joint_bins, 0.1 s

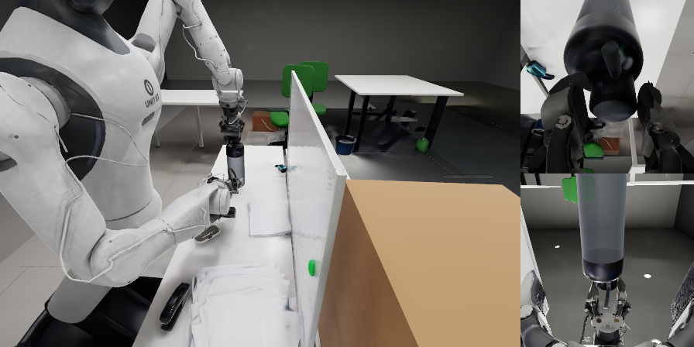R joints -59 -81 18 -80 111 22 -7, 246 253 139, 1 96 -28, -100 1 0, 120. L joints 101 54 -74 -130 32 -28 -19, 254 398 255, 0 13 -99, -100 1 0, 44. Camera 418 -589 646, -4 87 -49, 100 5 0

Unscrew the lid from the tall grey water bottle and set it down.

128 125 127 131 127 128 129 255 129 127 124 124 125 130 123 46
